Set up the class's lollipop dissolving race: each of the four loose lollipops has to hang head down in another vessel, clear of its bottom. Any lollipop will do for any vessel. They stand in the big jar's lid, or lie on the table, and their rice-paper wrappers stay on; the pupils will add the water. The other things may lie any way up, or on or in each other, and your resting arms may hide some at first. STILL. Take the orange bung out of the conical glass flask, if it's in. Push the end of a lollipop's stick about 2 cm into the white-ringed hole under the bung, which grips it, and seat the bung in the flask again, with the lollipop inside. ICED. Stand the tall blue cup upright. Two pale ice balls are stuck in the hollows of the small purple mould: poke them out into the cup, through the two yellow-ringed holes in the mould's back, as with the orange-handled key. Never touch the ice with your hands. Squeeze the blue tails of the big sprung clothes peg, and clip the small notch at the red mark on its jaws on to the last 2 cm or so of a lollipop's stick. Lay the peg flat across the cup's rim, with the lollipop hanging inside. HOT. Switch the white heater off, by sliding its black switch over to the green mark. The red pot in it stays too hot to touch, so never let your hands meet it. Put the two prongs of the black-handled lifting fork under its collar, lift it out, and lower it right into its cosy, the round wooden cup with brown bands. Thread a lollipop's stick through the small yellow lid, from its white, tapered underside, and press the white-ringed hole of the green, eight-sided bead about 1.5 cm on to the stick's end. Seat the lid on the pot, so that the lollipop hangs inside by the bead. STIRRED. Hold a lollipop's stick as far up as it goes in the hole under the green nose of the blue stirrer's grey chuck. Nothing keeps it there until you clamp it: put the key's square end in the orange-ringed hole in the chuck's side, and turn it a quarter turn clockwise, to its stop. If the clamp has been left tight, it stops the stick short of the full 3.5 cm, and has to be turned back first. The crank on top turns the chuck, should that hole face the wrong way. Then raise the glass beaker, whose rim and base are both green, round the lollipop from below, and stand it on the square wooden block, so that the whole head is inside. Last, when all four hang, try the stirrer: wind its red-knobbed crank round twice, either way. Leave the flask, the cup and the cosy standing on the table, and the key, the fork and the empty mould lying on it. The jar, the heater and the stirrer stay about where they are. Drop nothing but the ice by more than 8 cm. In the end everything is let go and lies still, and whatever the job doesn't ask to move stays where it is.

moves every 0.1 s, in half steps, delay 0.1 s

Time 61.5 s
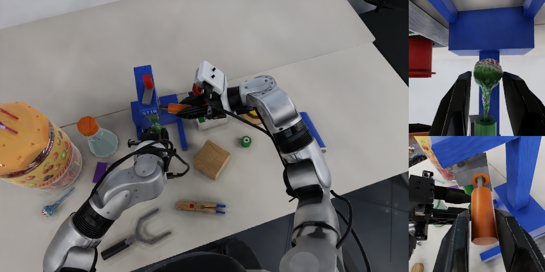C567 R486629321407536501511526596020e548621282 L471644315493560580400497494026e444625249

R499500502533500497490
R508500501537500497490
R515498499531500496490
R529498498520500499490 L501500498499500502518
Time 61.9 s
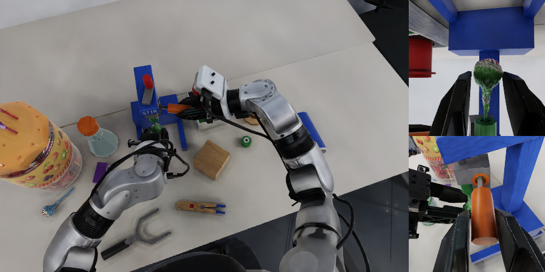C567 R487629321407536506511511599020e550622281 L471644315493560580400497494026e444625249

R537498498509500499490 L501500498499500502518
R546500497504500499490 L502498501500500500513
R549500494504502501490
R568512482507510505490
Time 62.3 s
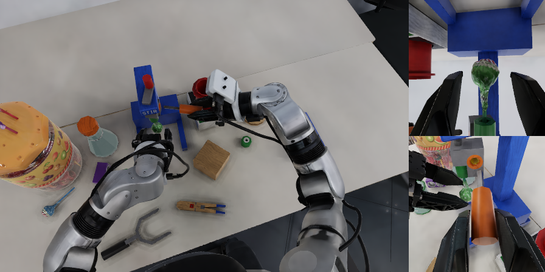C567 R494631322408538511514507599020e556624277 L471644314493560579400496494042e444625249

R588524474511518506490
R601534468513526505490 L502482477499500497500
R599530468517528506490 L504468455
R599532461517530506490 L503464444494488470538
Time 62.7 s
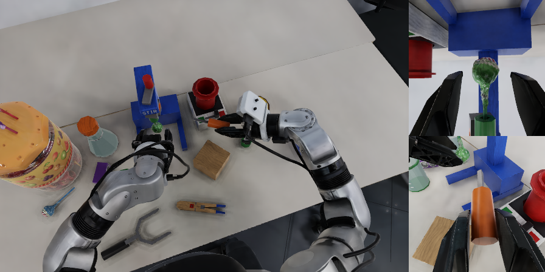C567 R512642315411539525529507595020e568629262 L471641311493561579400496494042e443626248

R599534461518532504490 L501474443487476442538
R597536456516532502490 L497484450482466419525
R600538458516534497490 L495488456483464413506
R600544460512534496490 L493494461481462410500
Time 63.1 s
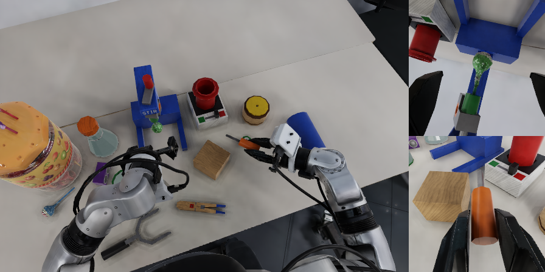C567 R528651308417537543547504588020e574633244 L471639303503568573406527479080e442630243

R598548463510534495490e483514413 L493496461481462410500e491532450
R584548475508528495490e480516444 L491498461481462410500e491530443
R569550480504520495490 L490500458481462410500
R543546488502508494490 L489504460482462408500
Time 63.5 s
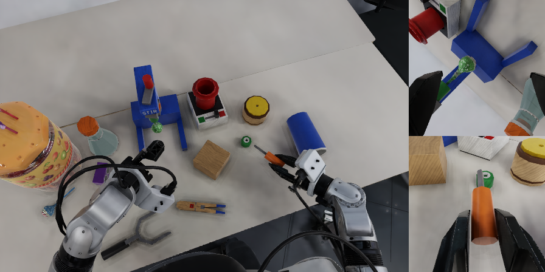C567 R544660303428535561565500576020e571635230 L469641295523570568440565453080e441636234

R524548487 L485504460481462410500
R508538490 L476510461481462412500e509526429
R501532485 L469514463480462414500e511522428
R501518485 L460522464480462414500
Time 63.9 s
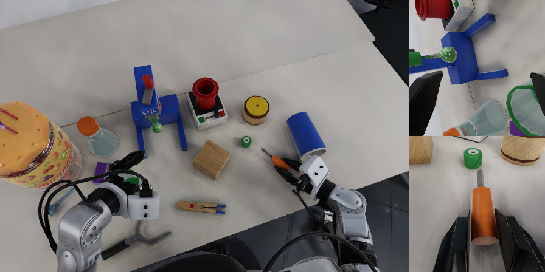C567 R548666303431535564567498574020e569637231 L466644288541561568493576436080e444643222

R499510485 L458524468481460412500
R498506487499498497526 L450532467479460412500
R498504487499498497526 L448534466479460412500
R498504487498498499522 L450540463479460412500
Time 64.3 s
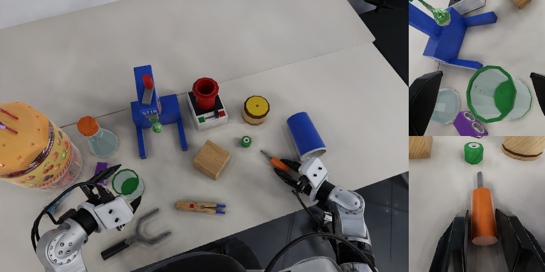C567 R548668303431535564567498574033e569638231 L459649282551545573547557432080e449647211

R500504487 L454544462479460412500
R499502491 L465546462481466419500
R498500495 L473546463480470425500
R499500497 L490530475487484453500
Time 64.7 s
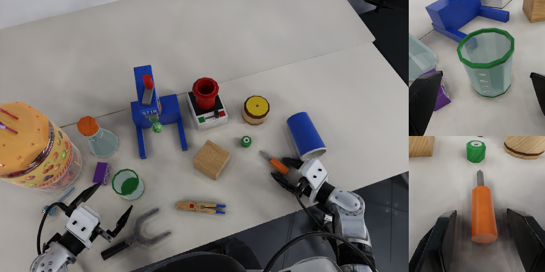C567 R548668302431536563567498574046e569638230 L451656276550528582581516444080e456649206

L501516485494496476500
R519486483 L509506493498502495500
R535470468 L511506493
R536452460501498498535 L510504495e493496489
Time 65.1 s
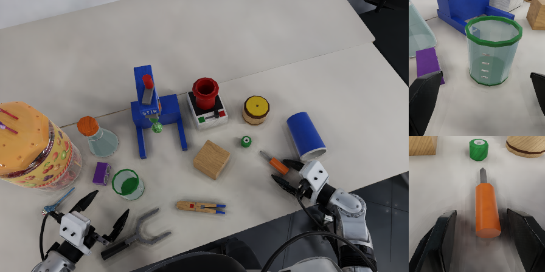C567 R550667298431537562567499574046e570636228 L449658274549523584586502449080e458649204

R526440463503496499535 L510504495e493496489
R467450480502492501523 L511502498
R415464499501488503505 L507502498
R376478514499486502500
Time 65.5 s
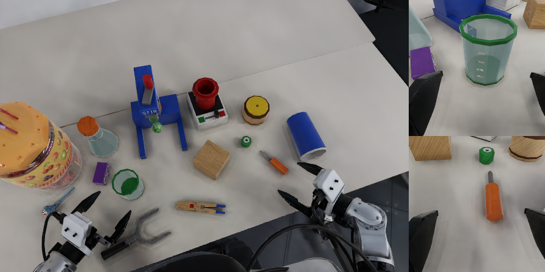C567 R549660294429537560564499577080e572632223 L450659273550524583585502448080e457649203

R367490514496486501500
R374494512496488499500
R383498506496488499500
R405500504497492497500
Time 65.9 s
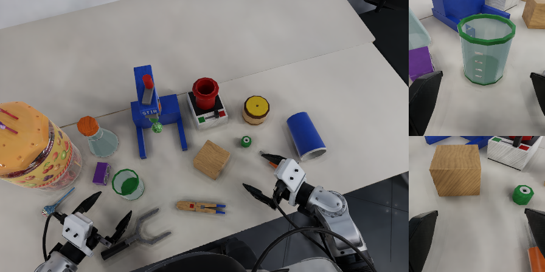C567 R527657297424536554558500581081e571635227 L451659273550523583585501448080e457649203

R423502502497494497500
R458502500497496497500
R479502499
R496502499
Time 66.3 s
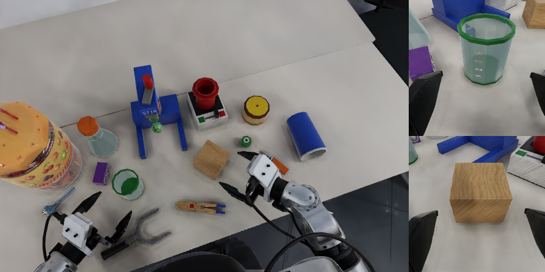C567 R516656297422537551555502583081e569638232 L451659273550524583585502448080e457649203

hold
hold
hold
R483506511 L510504519
R468516523 L522510538
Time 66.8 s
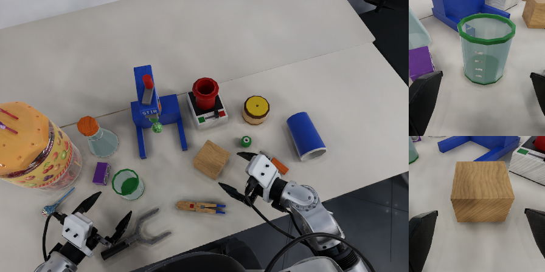C567 R515657297422537550555502584081e568638233 L451659274550523583585502448080e457649203

R460524528 L528516551499500497500
R461532526496504499500 L531522550
R467528520 L527522544
R473524516 L525518537
